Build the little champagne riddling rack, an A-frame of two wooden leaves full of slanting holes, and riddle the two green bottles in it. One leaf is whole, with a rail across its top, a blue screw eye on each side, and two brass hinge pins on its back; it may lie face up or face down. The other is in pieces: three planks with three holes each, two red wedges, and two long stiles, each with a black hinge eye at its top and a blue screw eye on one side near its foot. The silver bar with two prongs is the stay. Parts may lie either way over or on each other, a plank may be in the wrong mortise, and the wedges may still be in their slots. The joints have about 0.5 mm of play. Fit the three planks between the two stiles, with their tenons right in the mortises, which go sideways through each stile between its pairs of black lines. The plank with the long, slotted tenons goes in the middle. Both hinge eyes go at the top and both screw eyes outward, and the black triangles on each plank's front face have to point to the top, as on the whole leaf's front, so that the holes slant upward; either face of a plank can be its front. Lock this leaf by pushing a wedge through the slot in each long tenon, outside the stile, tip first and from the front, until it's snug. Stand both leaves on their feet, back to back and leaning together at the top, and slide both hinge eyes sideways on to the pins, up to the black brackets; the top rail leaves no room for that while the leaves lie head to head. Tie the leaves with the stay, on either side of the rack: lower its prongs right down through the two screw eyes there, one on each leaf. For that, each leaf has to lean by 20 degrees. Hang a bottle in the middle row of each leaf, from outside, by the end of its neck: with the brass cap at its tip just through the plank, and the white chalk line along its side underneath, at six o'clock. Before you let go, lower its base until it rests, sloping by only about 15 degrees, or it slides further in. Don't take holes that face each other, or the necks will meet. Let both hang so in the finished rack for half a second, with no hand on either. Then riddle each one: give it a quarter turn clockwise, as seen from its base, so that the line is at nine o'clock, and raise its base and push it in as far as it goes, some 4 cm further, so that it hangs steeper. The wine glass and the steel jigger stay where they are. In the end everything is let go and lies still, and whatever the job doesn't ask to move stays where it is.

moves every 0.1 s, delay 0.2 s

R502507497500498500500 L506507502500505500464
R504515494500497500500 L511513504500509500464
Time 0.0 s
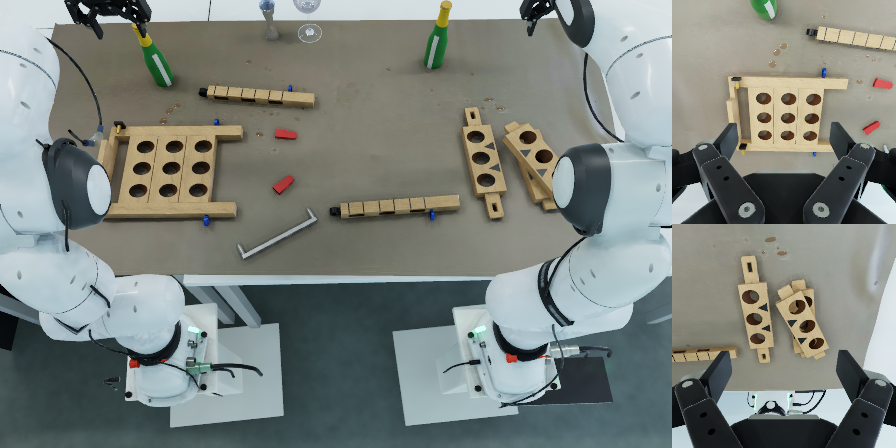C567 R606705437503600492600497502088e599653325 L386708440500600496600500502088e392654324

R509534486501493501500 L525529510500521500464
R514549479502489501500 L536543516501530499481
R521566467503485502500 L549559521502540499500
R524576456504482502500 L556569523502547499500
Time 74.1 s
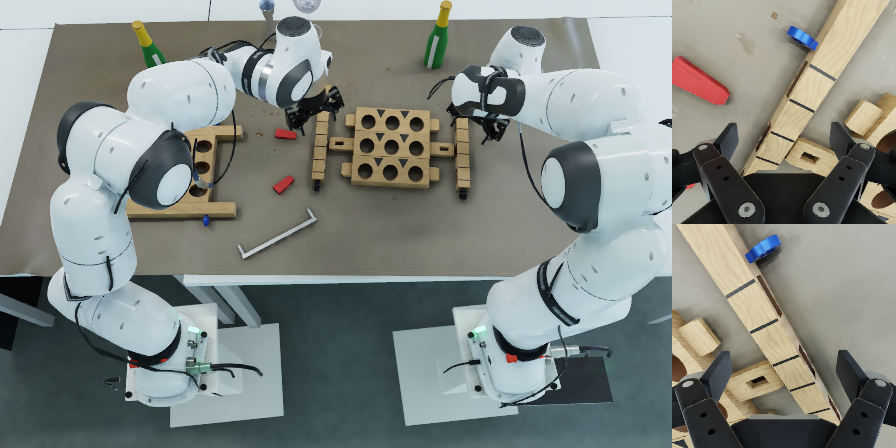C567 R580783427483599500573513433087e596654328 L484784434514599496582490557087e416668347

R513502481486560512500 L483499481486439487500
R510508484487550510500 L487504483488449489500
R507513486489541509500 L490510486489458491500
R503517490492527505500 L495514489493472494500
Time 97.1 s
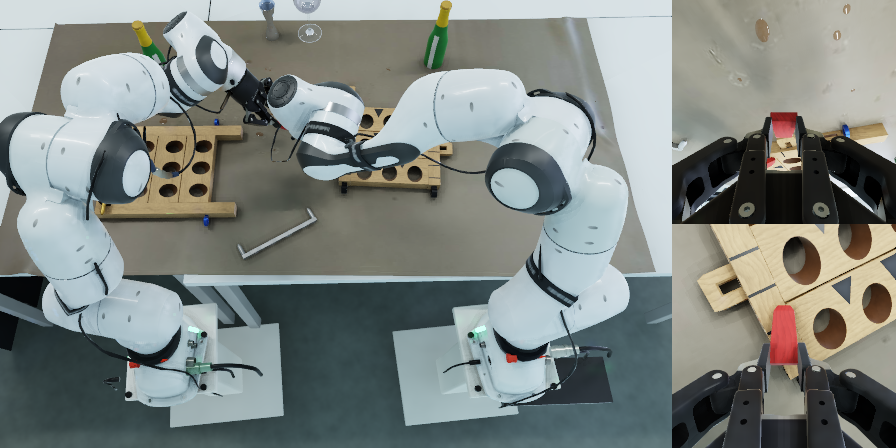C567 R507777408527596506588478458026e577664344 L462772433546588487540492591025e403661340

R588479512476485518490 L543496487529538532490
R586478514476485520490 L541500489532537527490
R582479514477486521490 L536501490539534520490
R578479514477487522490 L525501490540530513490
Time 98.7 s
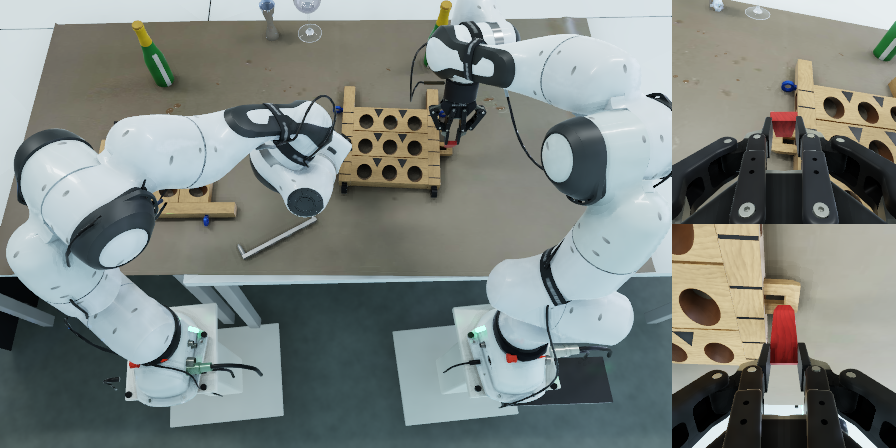C567 R567775417498590457600502498026e599660343 L493769421512552585599486495025e413657324

R493497508499501504490 L505515512508500503490
R493495509499501504490 L501511515505499502490
R493495509499501504490 L501506514503498501490
R493495509499501504490 L503501514503498500490
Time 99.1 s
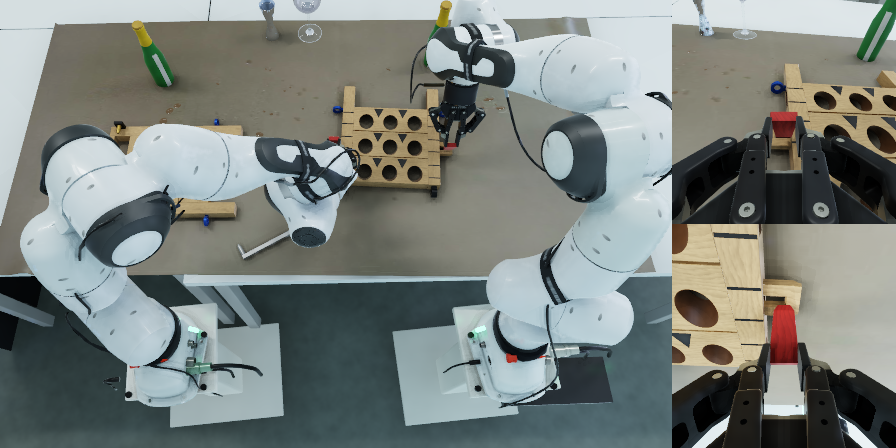C567 R567776417497590456600502498026e599660344 L495775419513543589599490490025e417659326

R493495508499501504490 L503499514503498500490
R493495507499501504490 L504498514503499500490
R494496503499501503490 L504498514503499500490
R496497500498501502490 L503498514503499500490
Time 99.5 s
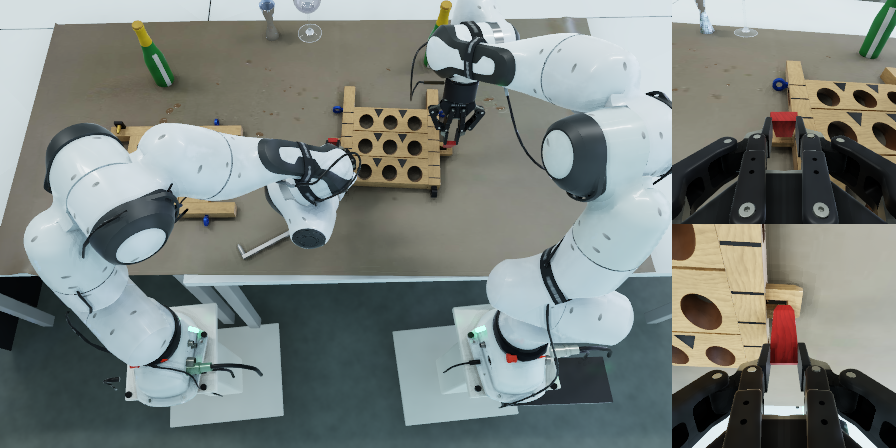C567 R566775419496590457600504498026e600661345 L494776419513543589599491490025e418659327

R499498498 L503500512
R500499498 L502502509
L501502505
hold
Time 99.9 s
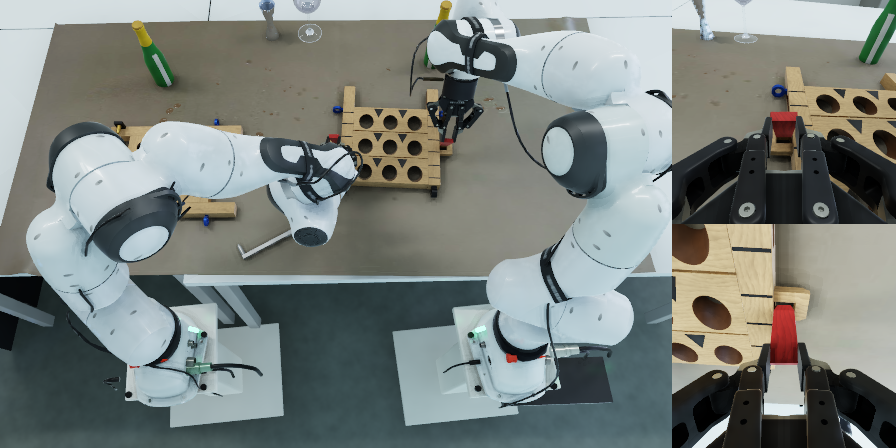C567 R565775419494590456600506497026e600661346 L495775422513541590599491490025e419660328

hold
L500498498
L500498498
L499498498
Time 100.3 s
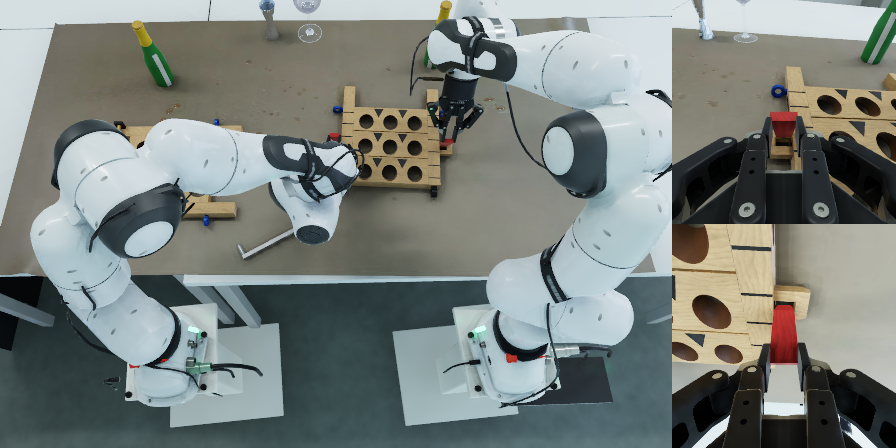C567 R565775419494589456600506497026e600661346 L495776423512541590599491491025e419660329

L498498499
L498498499
L498498499
L498498499
L498498499
L498498499
L498498499
L498498499
L498498499
L498498499
L498498499
L498499499
hold
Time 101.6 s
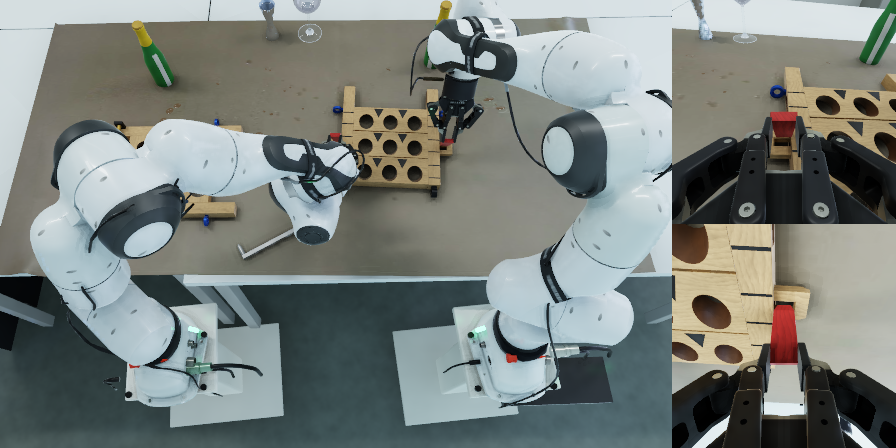C567 R565775419494589456600506497026e600661346 L496775422513541590599491490025e419660329

hold
hold
hold
hold
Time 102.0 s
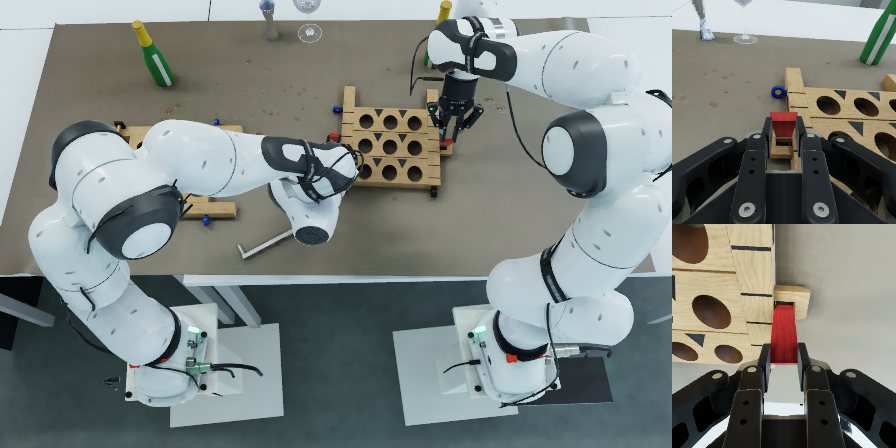C567 R565775419494589455600506497026e600661346 L495775422512541590599491490025e419660328

L501501501
R500501499 L501502501
R500502499 L501504501500499501490
R500504499 L502505501500499502490
R500505499 L502507500
R500506499 L502509499500500503490
R500507498 L502511497500500503490
R499507498 L503512495500500503490
R499506498 L504511495499500503490
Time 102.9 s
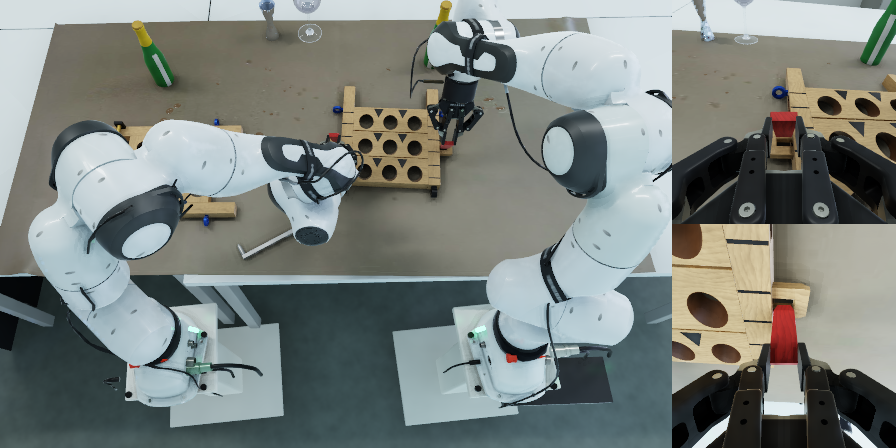C567 R566776417494589454600505497026e600661346 L495775422512541591599491491025e419660328

R499505498500500501490 L505511494497500503490
R499505498497500501490 L506510496494500503490
R499506498494500501490 L506510498490500503490
R499506500489500501490 L505509501486499503490
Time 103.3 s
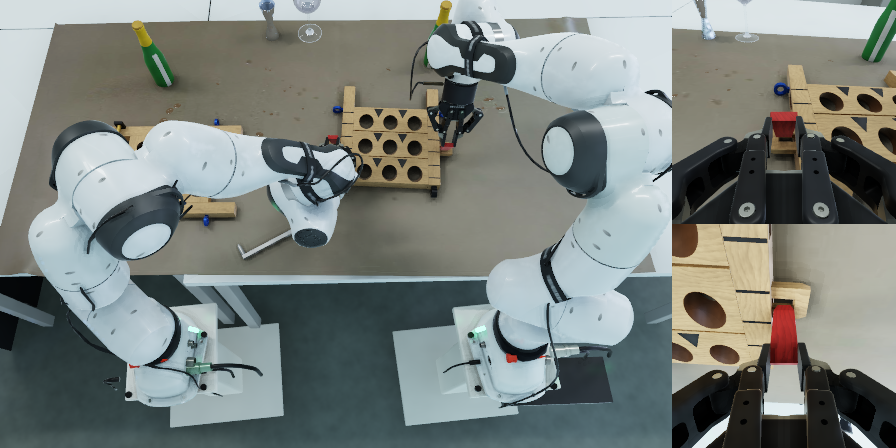C567 R566776417494589454600505497026e600662347 L494776421512541590599492490025e419660328

R499506503485500501490 L505507505483499502490
R498508508482500502490 L504507506481500502490
R497510514482501502490 L504507506481500502490
R496511519483501501490 L503508506483500502490
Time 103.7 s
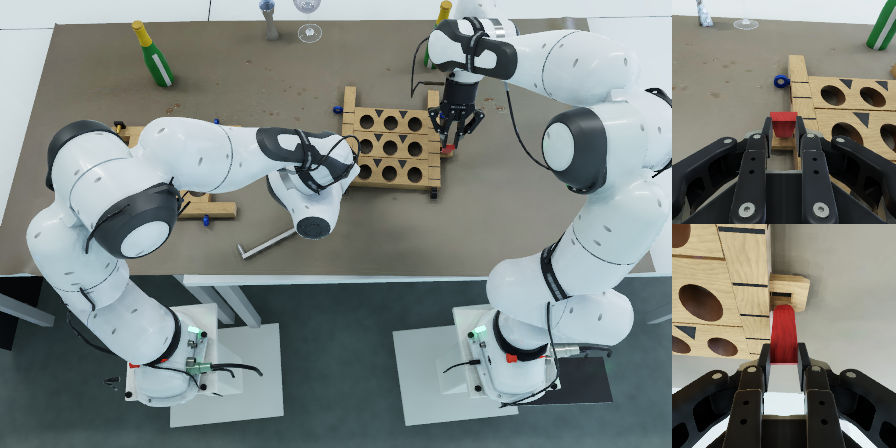C567 R566775415493583445600506497026e602665351 L495777422511552585599493492025e417660329

R496511520483500500490 L503509506485500501490
R496512520485500498490 L503512505488500501490
R497513520487500497490 L502515505491500501490
R498515519491500497490 L502517504493500502490
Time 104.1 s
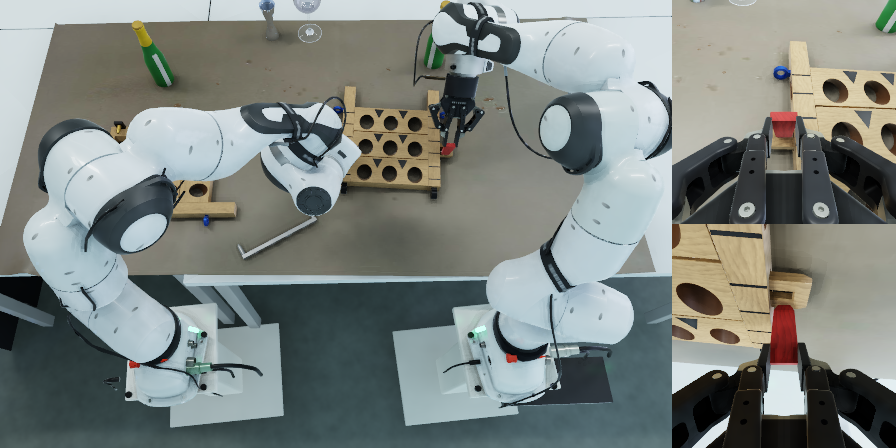C567 R566775416490572432599510495026e604673361 L495777423511563577599492492025e416659330

R499518518494500496490 L501519503494499502490
R500520517498500496490 L501520503494499502490
R500522516500499495490 L501522502494499502490
R500523516502499495490 L501522502494499502490
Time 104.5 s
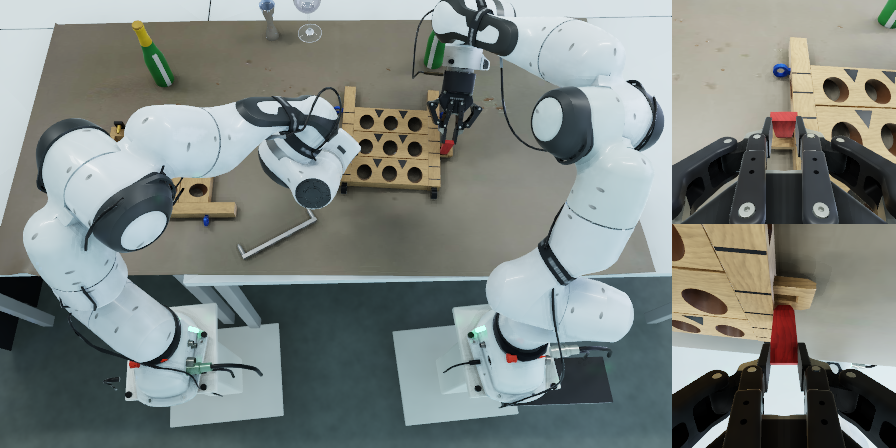C567 R566776418489565425599511494026e605680368 L495777423511565576599492492025e415659330

R500524516502499495490 L501521502494499502490
R500524515503500495490 L501521502494499502490
R500524515503500495490 L501521502495500502490
R500524515503500495490 L501521502495500502490
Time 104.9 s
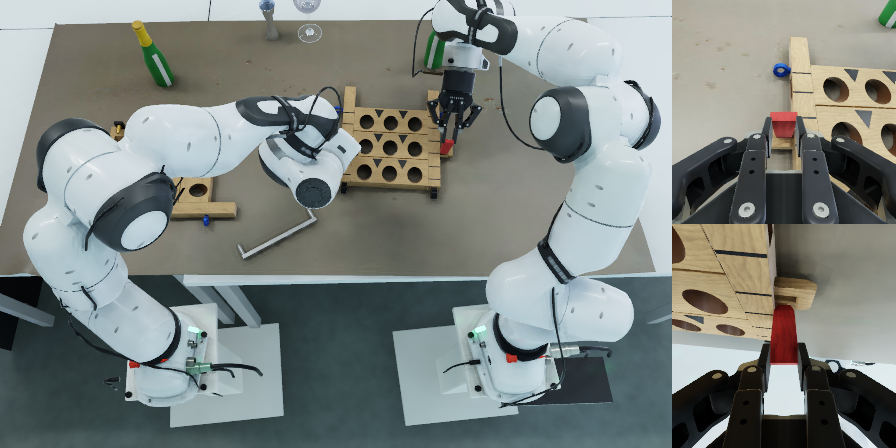C567 R566776418489564424599511494026e605681369 L495777424511565575599492493025e416660331

R500524515503500495490 L500520502495500502490
R500524515503500495490 L498518501496499501490
R500524515503500495490 L498512500
R500524515503500495490 L497511499
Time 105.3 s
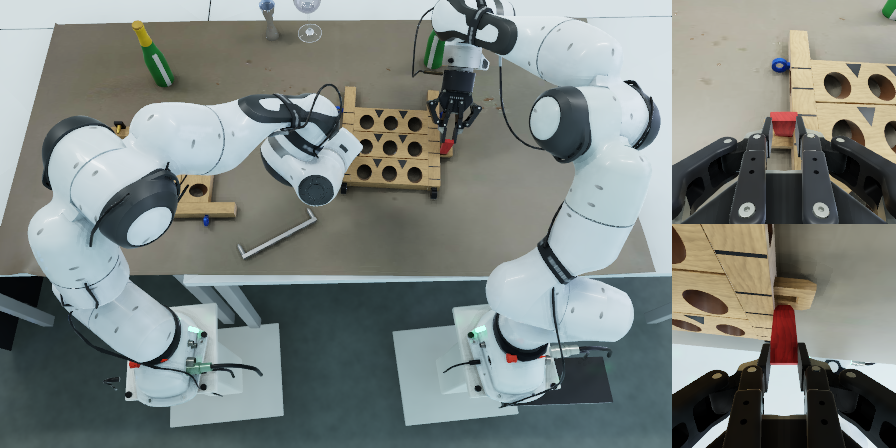C567 R566776418489564424599511494026e605681369 L496780424510567574599493493025e417660332

R500524515503500495490 L497511499
R500522514503500495490 L497512499
R500520513502500495490 L497513499
R500515510502500496490 L497516498497500501490
R500509508502500497490 L496518497497500501490
R500503505 L496522496496499501490
R500497502502500499490 L495526494496499502490
R500494501505500498490 L495528493495499502490
R500492500507500498490 L494531492495499502490
R500494500511501497490 L494531492495499502490
R500498499514501496490 L494532492495499502490
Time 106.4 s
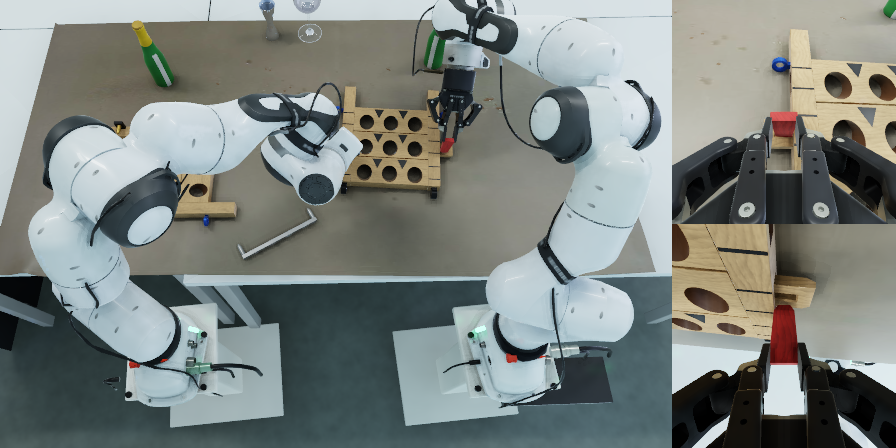C567 R566774419489566426599510495026e604679367 L496780424510567573599493493025e417661332

R500501498514501496490 L494532492495499502490
R501504497513501496490 L494532492495499502490
R502506496510500496490 L494532492495499502490
R502508497507500497490 L494532492495499502490
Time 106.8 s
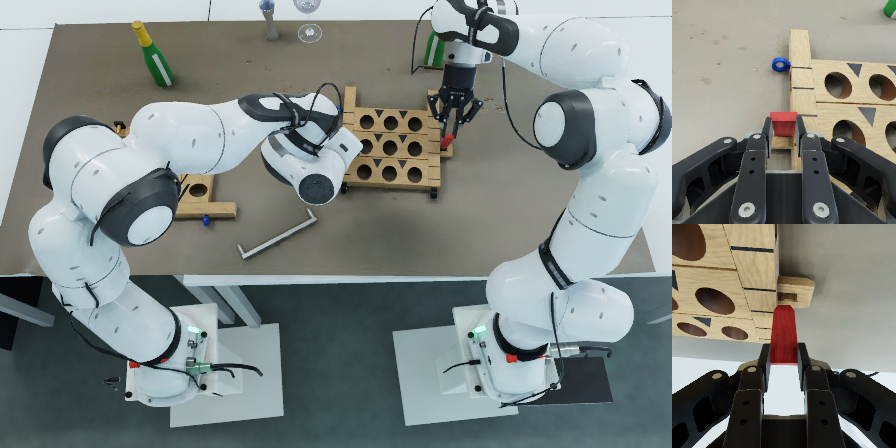C567 R565772420490575435600508495026e603673362 L496780424510567573599493493025e417661332

R502508498504500498490 L494532492495499502490
R502508499503500499490 L494532492495499502490
R502507501 L494532492495499502490
R501506501 L494532492495499502490
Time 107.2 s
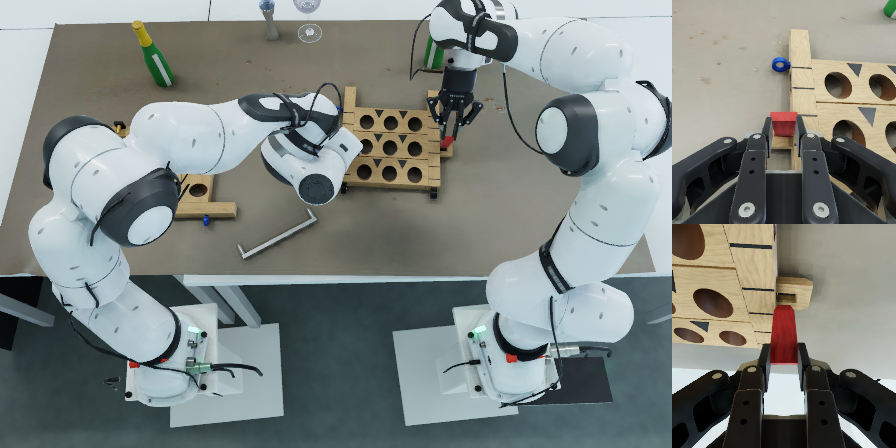C567 R565773419491578438600507495026e602670358 L496780424510567573599493493025e417661332

R501504501 L494532492495499502490
R501504501 L494532492495499502490
R501503501 L494532492495499502490
R501502501 L494532492495499502490
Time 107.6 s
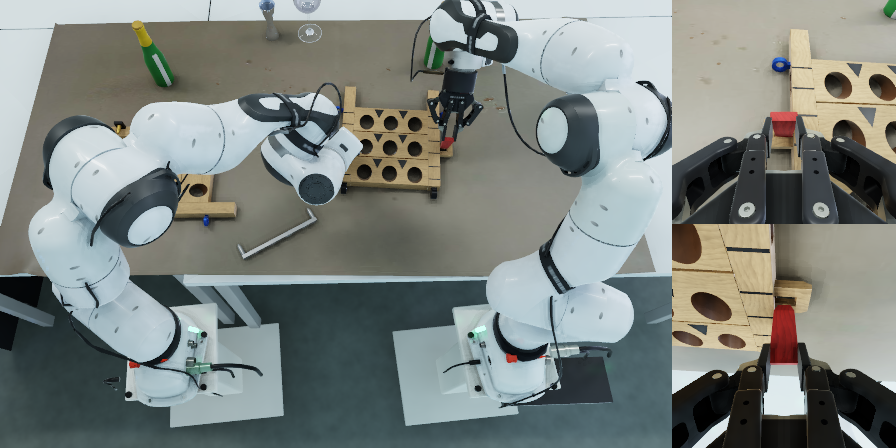C567 R565774419491579439600507494026e603670358 L496780424510567573599493493025e417661332

R502501500 L494532492495499502490
R502500500 L494532492495499502490
R502500501 L494532492495499502490
R502500501 L494532492495499502490
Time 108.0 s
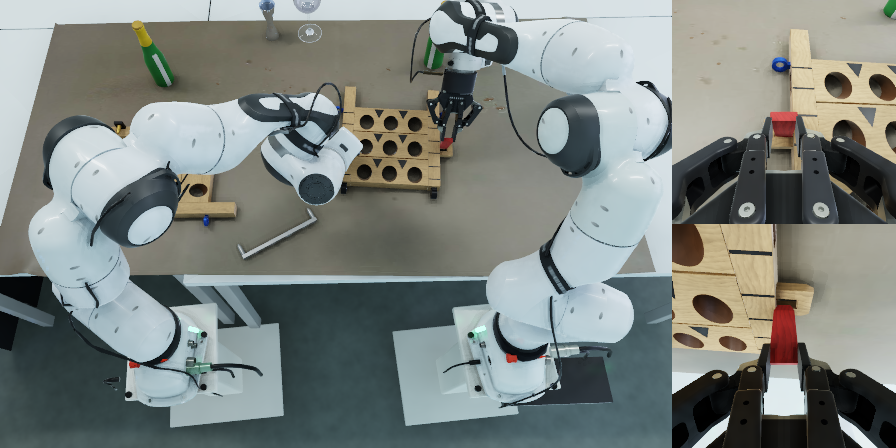C567 R565775419491579440600507495026e603670358 L496780424510567573599493493025e417661332

R502501501 L494532492495499502490
R502501501 L494532492495499502490
L494532492495499502490
L494532492495499502490
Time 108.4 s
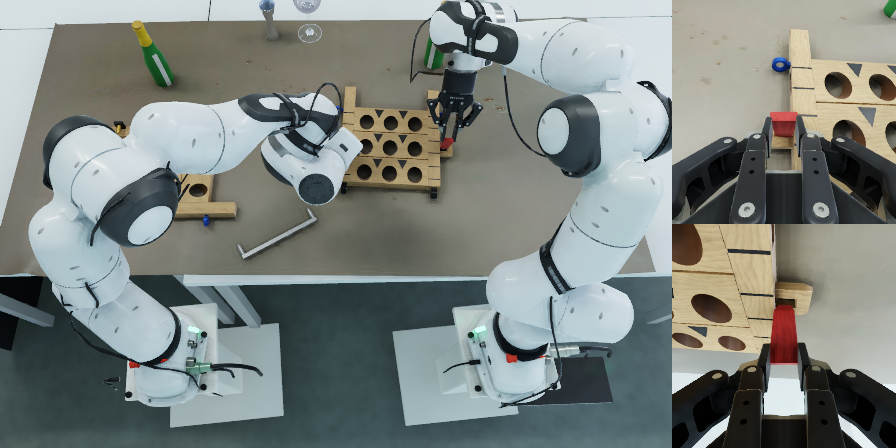C567 R565774419492579440600507495026e603669358 L496780424510567573599493493025e417661332

L494532492495499502490
L494532492495499502490
L494532492495499502490
R500501500 L494532492495499502490
R500502500 L494532492495499502490
R499503500 L494532492495499502490
R499505499 L494532492495499502490
R499507498 L494532492495499502490
R499508498499500500490 L494532492495499502490
R499508498 L494532492495499502490
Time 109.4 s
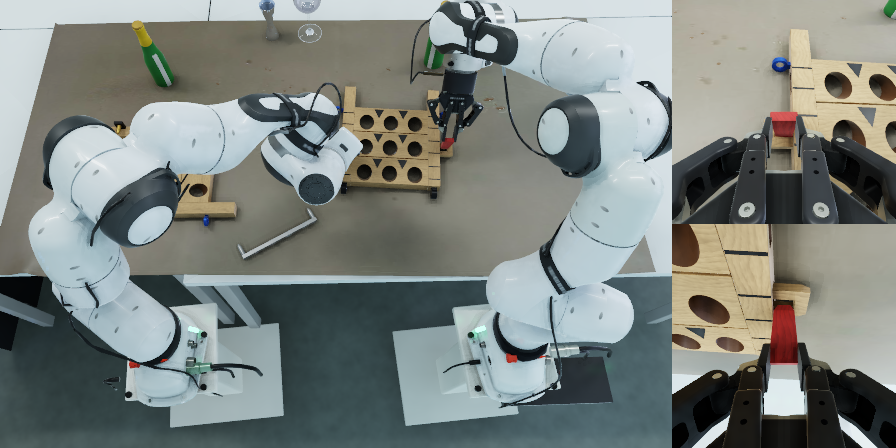C567 R566775419492580440600506495026e603669358 L496780424510567573599493493025e417661332

R499507498498500500490 L494532492495499502490
R499507499 L494532492495499502490
R499507500 L494532492495499502490
R499507500 L494532492495499502490
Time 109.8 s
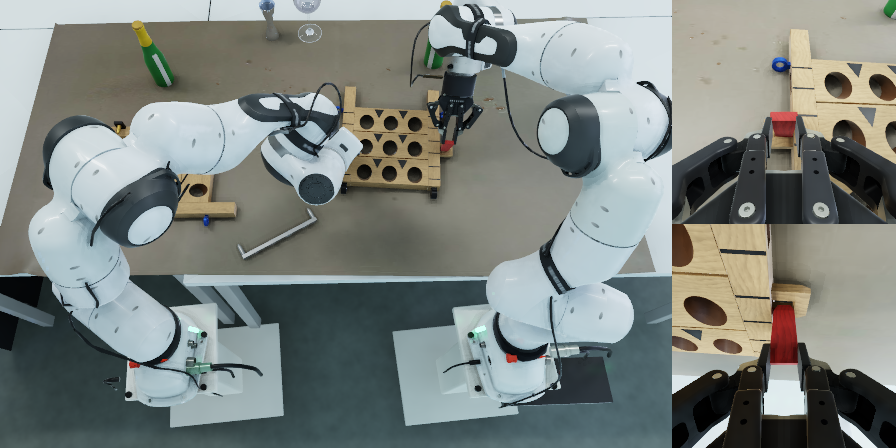C567 R566776418492579440600506495026e603670358 L496780424510567573599493493025e417661332

R499506500 L494532492495499502490
R499506500 L494532492495499502490
R499506500 L494532492495499502490
R499506500 L494532492495499502490
R499506500 L494532492495499502490
R499505499 L494532492495499502490
R499504499 L494532492495499502490
R499504499496500500490 L494532492495499502490
R499504500495500500490 L494532492495499502490
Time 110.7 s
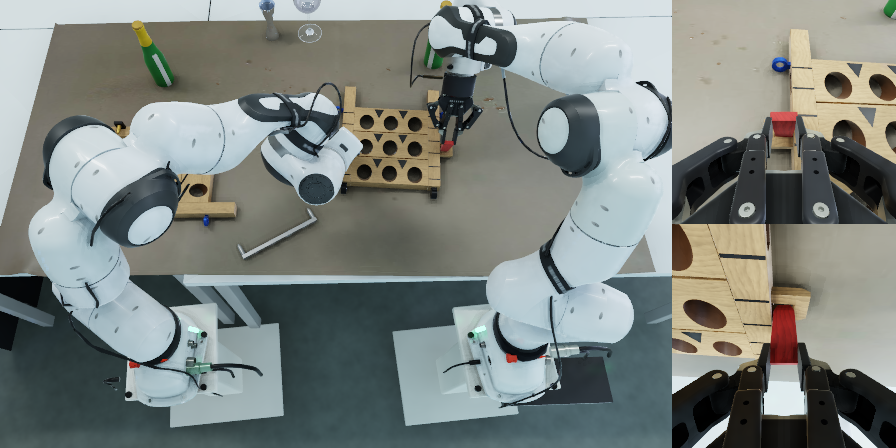C567 R566777419492579440600506495026e603670359 L496780424510567573599493493025e417661332

R499505501493500500490 L494532492495499502490
R499505502490500500490 L494532492495499502490
R499507503488500500490 L494532492495499502490
R499508505486500500490 L494532492495499502490
R499511505487501499490 L494532492495499502490
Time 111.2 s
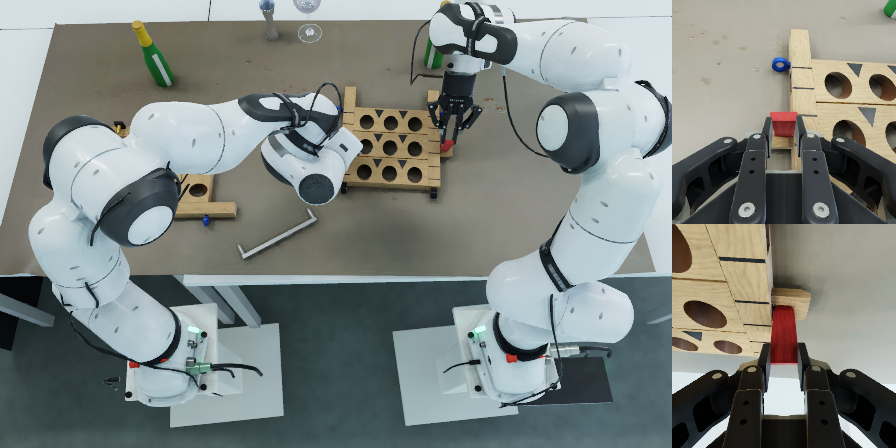C567 R566777419491576436600507495026e604673362 L496780424510567573599493493025e417661332

R499514505488501499490 L494532492495499502490
R499516504491501498490 L494532492495499502490
R500516502494500498490 L494532492495499502490
R501511502496500498490 L494532491495499502490
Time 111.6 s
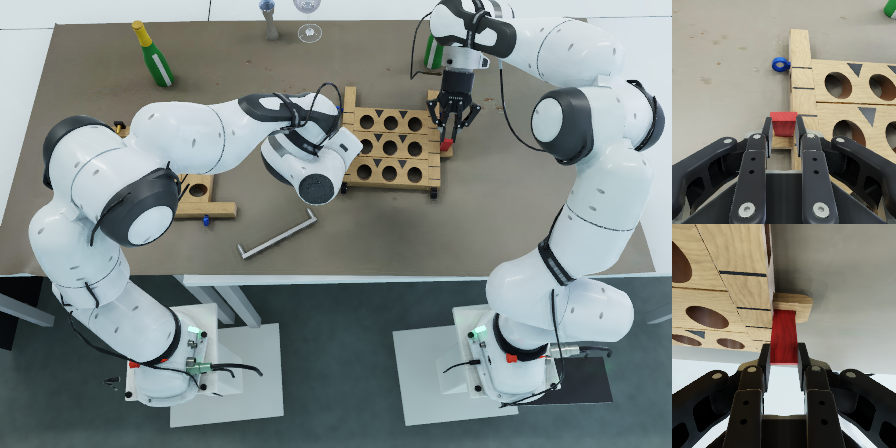C567 R565779420490569428599509494026e604680368 L496780424510567573599493493025e417661332

R501512501498500497490 L494532491495499502490
R501512501499500497490 L494532491495499502490
R501511501499500497490 L494532491495499502490
R501511501499500497490 L494532491495499502490
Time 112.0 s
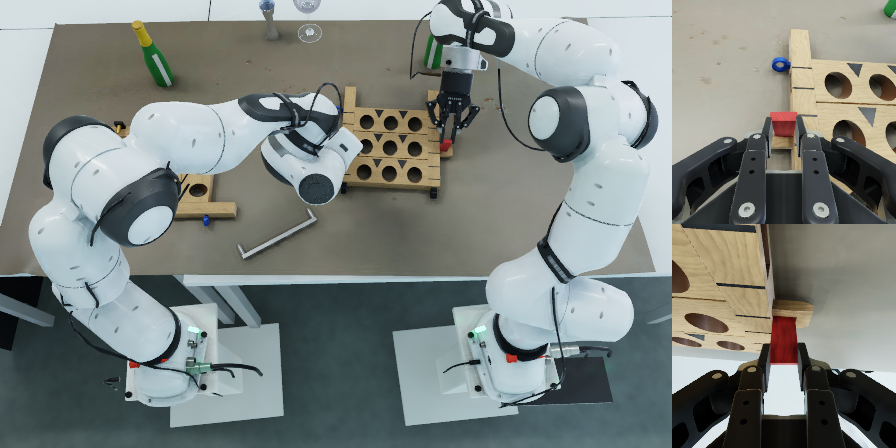C567 R565779421490567427599509494026e605682370 L496780424510567573599493493025e417661332

R501511501499500497490 L494532491495499502490
R501511501499500497490 L494532492495499502490
R501511501499500497490 L494532491495499502490
R501511501499500497490 L494532491495499502490
R501511501499500497490 L494532491495499502490
R501513501 L494532491495499502490
R501514501 L494532492495499502490
R501517501499500498490 L494532491495499502490
R501519501 L494532491495499502490
R501522501500500499490 L494532491495499502490
R501525501 L494532492495499502490
R501526501 L494532492495499502490
R501527501501500500490 L494532491495499502490
R501527501 L494532491495499502490
R501527501 L494532491495499502490
R501527501 L494532491495499502490
R501527501 L494532491495499502490
R501527501 L494532491495499502490
R501527501 L494532491495499502490
R501527501 L494532491495499502490
R501527501 L494532491495499502490
R501526501 L495530492495499502490
R501524501 L495529492495500502490
R501521500 L496525493496500502490
R501517500 L496521495497500501490
R501513500 L497516496
R500508500 L498510498499500501490
R500506499 L499507498
R500503499 L499504499500500500490
R500502499 L499503500
R500502499500500500490 L500502500
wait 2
R500502499500500500518 L500502500500500500518
R500502499500500500518 L500502500500500500518
R500502499500500500518 L500502500500500500518
R500501499500500500512 L500501500500500500513
R499498501 L503495500
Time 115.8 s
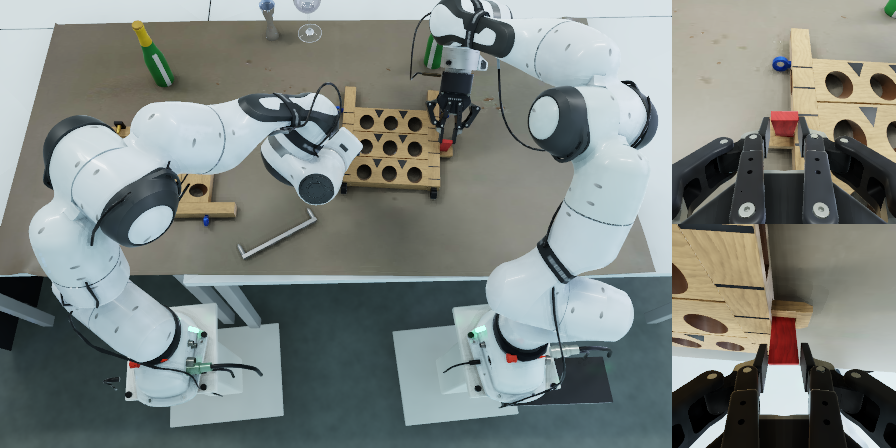C567 R566780420490567426599508494043e604682370 L495782424509568573600493493043e417661333

R498496501 L505489500
R498496502 L505488500
R498495502 L504489500
R499495502 L503491499
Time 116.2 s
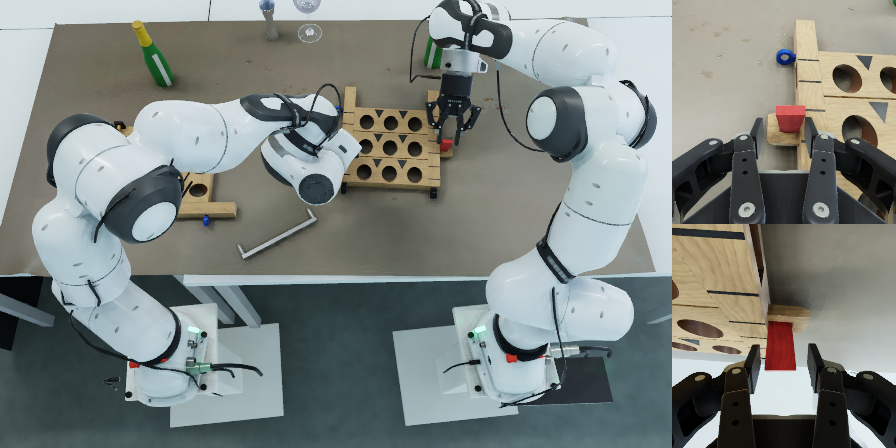C567 R566781420491567426600508494044e604682370 L495782425509568572600493494043e417661334

R499495501 L501493498
R499496500 L499496498
R498497499 L498498498
R498497499 L497500498
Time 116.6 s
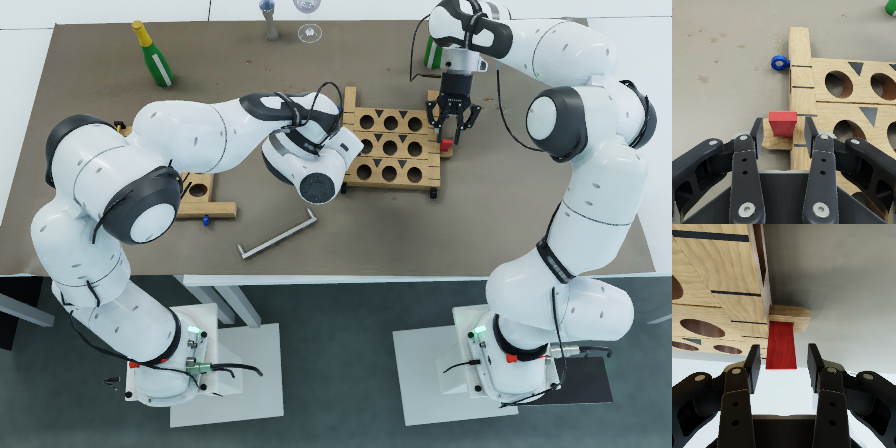C567 R566780421490568427600508494044e604682370 L497780425510567573599492493043e417661333

R499496499 L497499497
R500495500 L497497497
R501488502 L497490495
R501482503 L497484494
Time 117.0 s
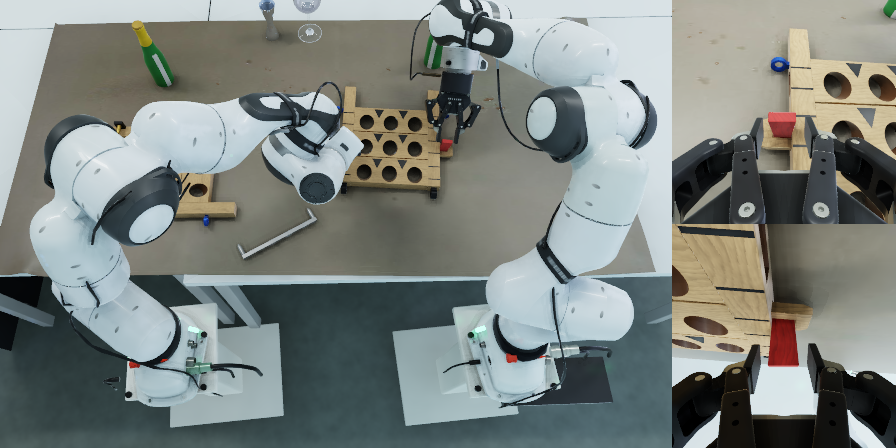C567 R566780421490568427599509494044e604682370 L496780424510567573599492493043e417661332

R500470506498502501500 L493475492499501502500
R498461508498505502500 L488469490498502504500
R493451514495515505500 L471471487495506513500
R488445518493524507500 L454475485491509520500
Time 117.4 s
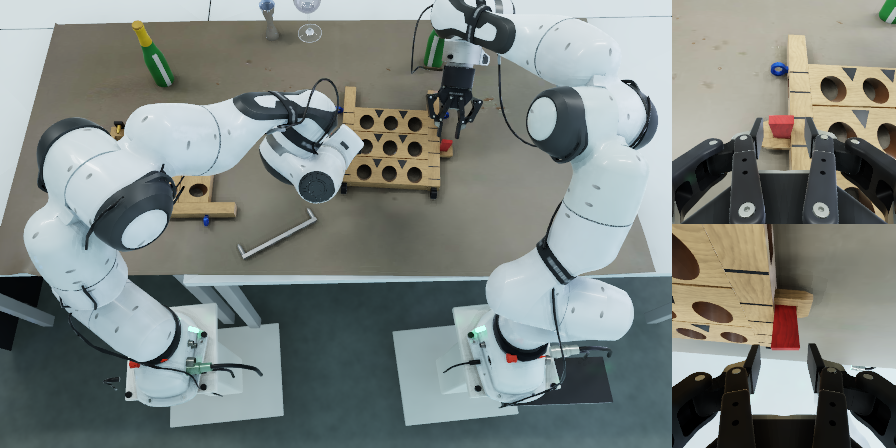C567 R565773422488567427599510493044e604681369 L496774423510568573599494492043e414658328

R483442525487537511511 L439486484488513526511
R490461519489530509511 L443494486489512523511
R490462522485535511510 L437502485488514525510
R492477513488524508500 L450505486490512521500
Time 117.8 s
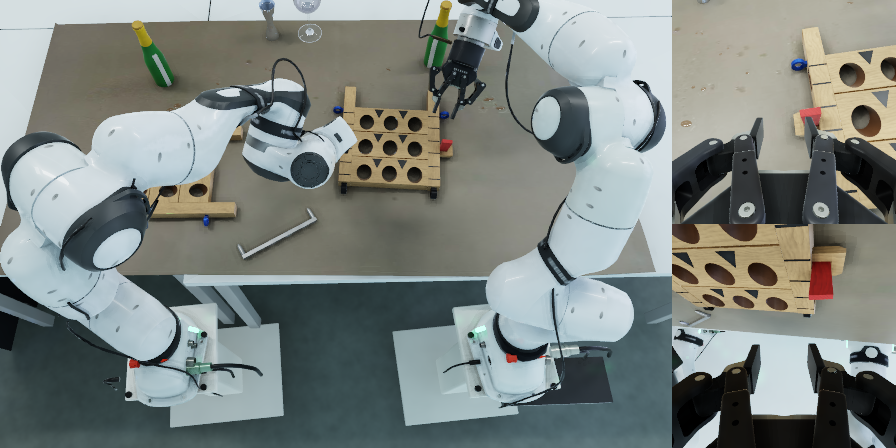C567 R559755429460559430591520464054e607680368 L483768419500576565597516481053e407655320

R485468517483531511500 L443508486487514524500
R488479511486522508500 L451506489489511520500
R483470516482531512500 L439507487485515525500
R488481510486523508500 L450504489488512520500
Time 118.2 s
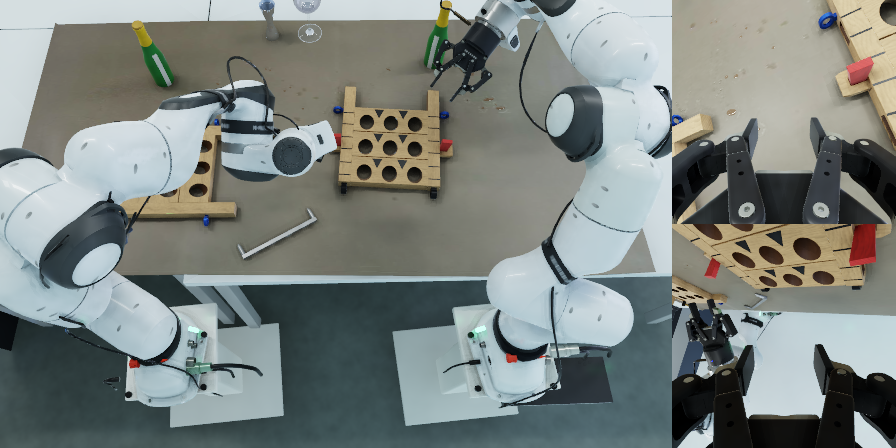C567 R556745435434544439575524438054e612680367 L468770415491583556586535463054e402653314

R484471514480530512500 L439505487484515524500
R489479507484521508500 L451503489487512518500
R484470512479528513500 L437505485481517523500
R482465515476530516500 L423507482474522526500
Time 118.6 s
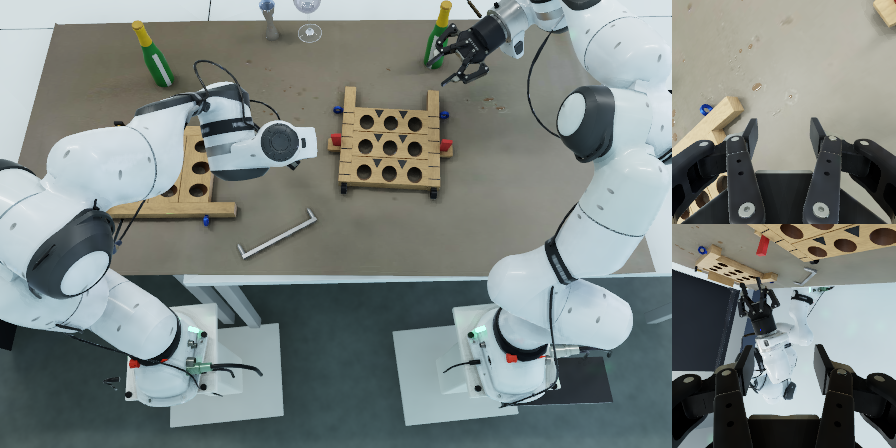C567 R551736442415525454552523417054e616677364 L452772412478586545570546445054e398652310

R479461517473533519500 L409509478467527530500
R484470509476526515500 L402509477462529529500
R486480503480520511500 L401509476460529527500
R490490496486511505500 L411509478461527522500
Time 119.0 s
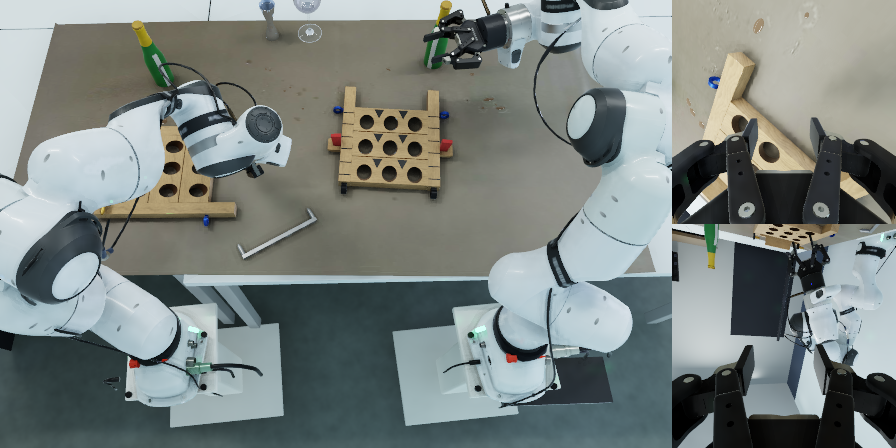C567 R546723450402499480520511403054e617673358 L427775407461588526538541417054e395652308

R492497494491506501500 L421508480463524518500
R495500493493502500500 L442507484471518513500
R496500495494501500500 L458506489479512510500
R497500496495501500500 L477506495488507507500
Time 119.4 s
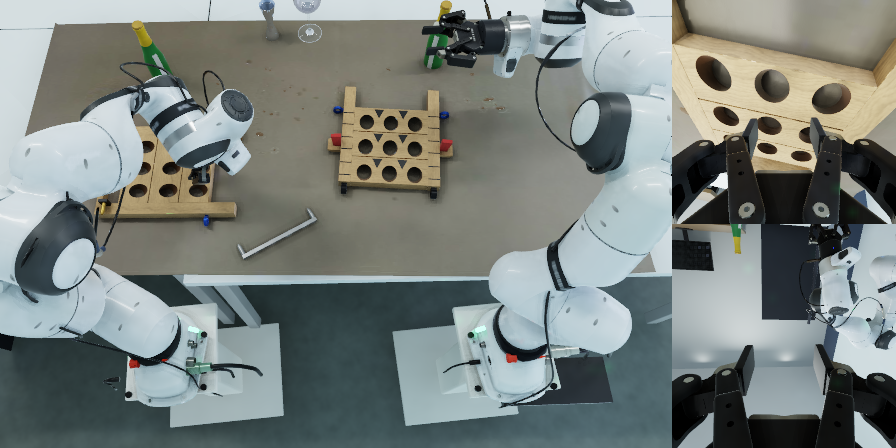C567 R544721450401493489511505401054e616669354 L401776400446584506506511401054e392652308

R497500496495501500500 L488505500493503505500
R497500496496500500500 L493504503496502504500
R498500497 L494503505498501503500
R499499498 L495502506499500503500
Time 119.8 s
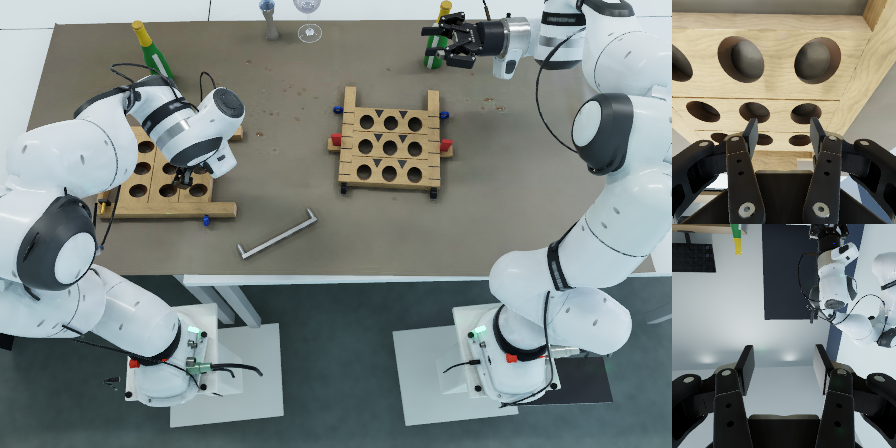C567 R544721449401492490510501401054e616668353 L396777398444583501500501400054e392652309

L495501506
L495501506
L496500507
L497500506
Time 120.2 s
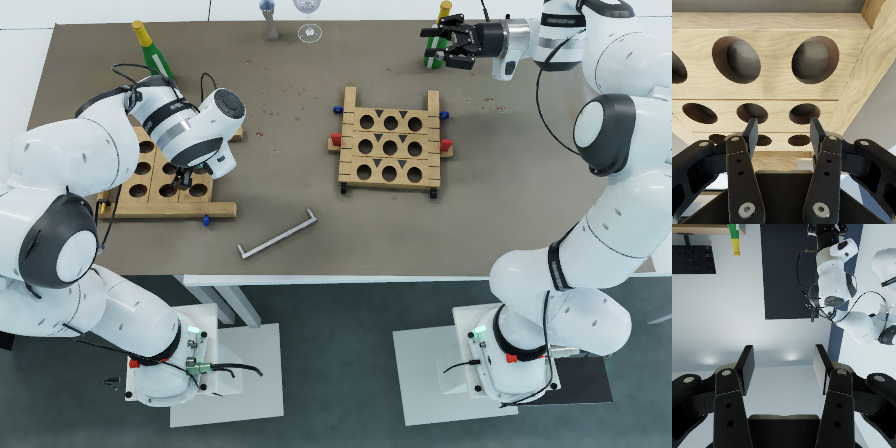C567 R543721449401492490510500401054e616668353 L395778398443582500500500400054e393652310

L499500504
hold
hold
hold
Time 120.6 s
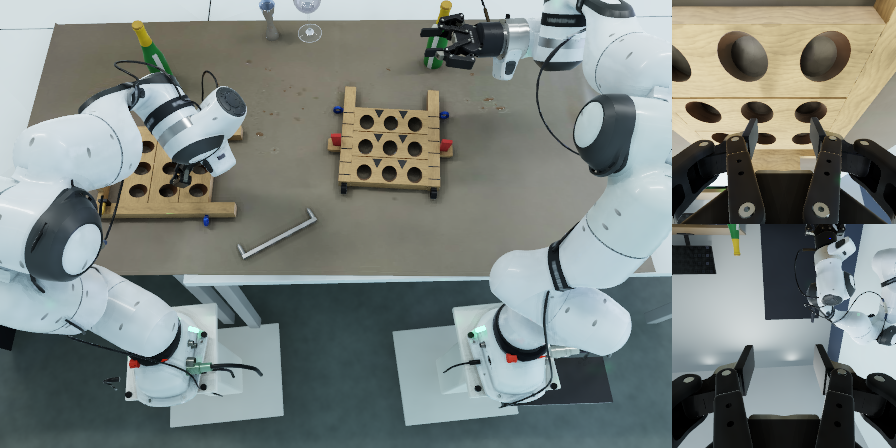C567 R543721449401492490510500401054e616668353 L395778400442581500500500400054e393652312

hold
hold
hold
hold
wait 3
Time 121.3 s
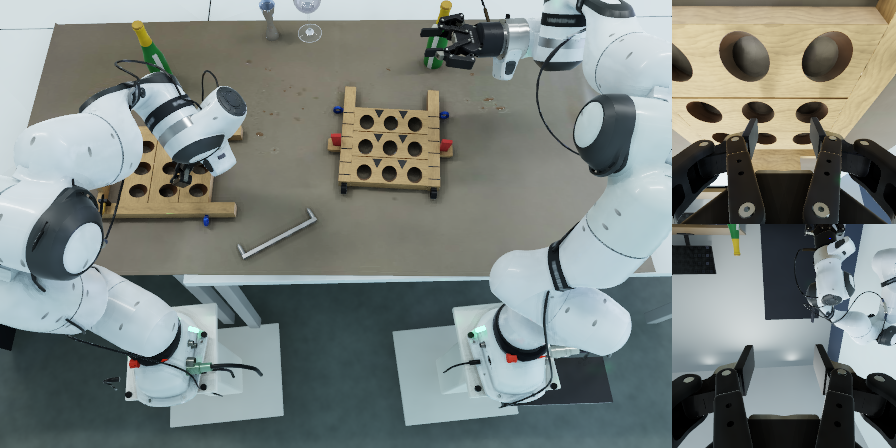C567 R543721449401492490510500401054e616668353 L395778400442581500500500400054e394652312

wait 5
L499501498
L497503498
L494508498
L491512498
L488518499
L487522501
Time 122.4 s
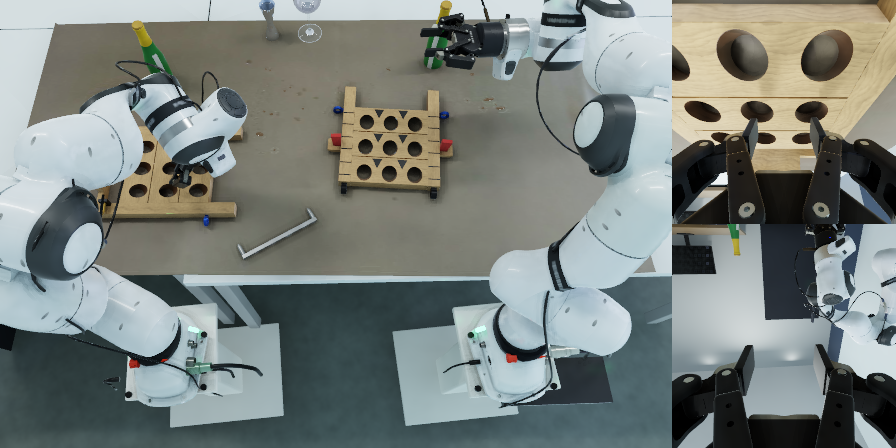C567 R543721449401492490510500401054e616668353 L394779399440580500500500400054e394652312

L486525502
L486526503
L488524503
L490522504
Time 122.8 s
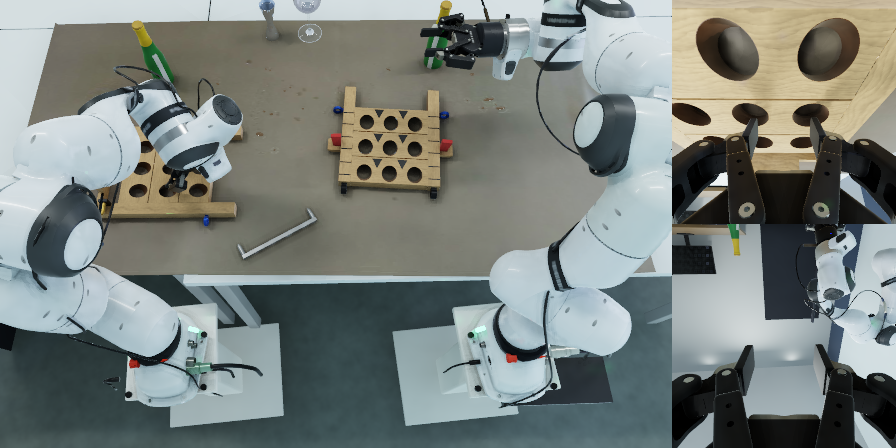C567 R543721449401492490510500401054e616668353 L390783398441580501500501400054e393652313

L492519504
L494516504
L495513504
L497510504
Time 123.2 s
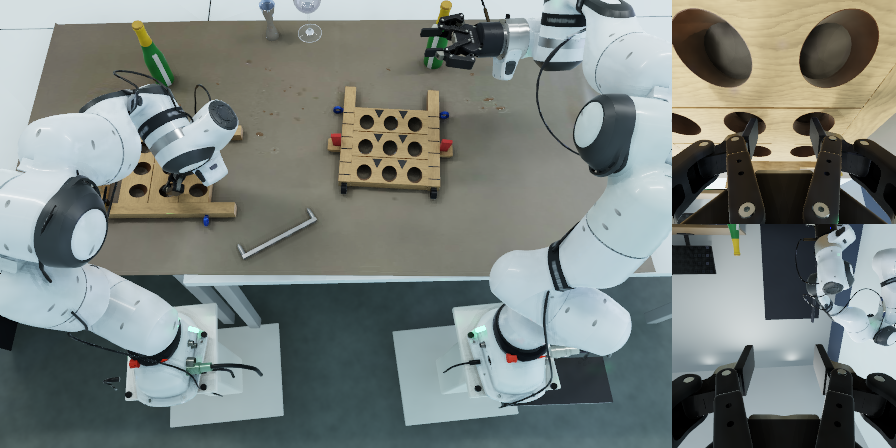C567 R543721449401492490510500401054e616668353 L388786398440580501500501400054e394652315

L497509504
L498509504
L498509504
L497508503
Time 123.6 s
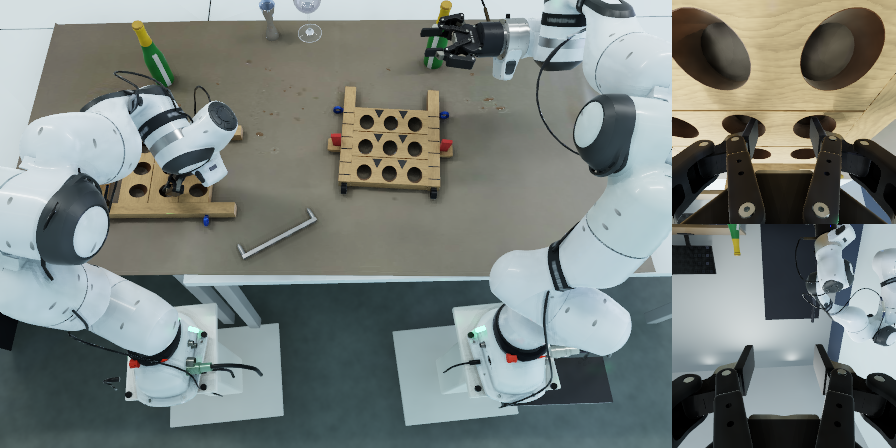C567 R544721449401493490510500401054e616668353 L388787399441581501500501400054e394653316

L498506502
L499503502
hold
L501498502
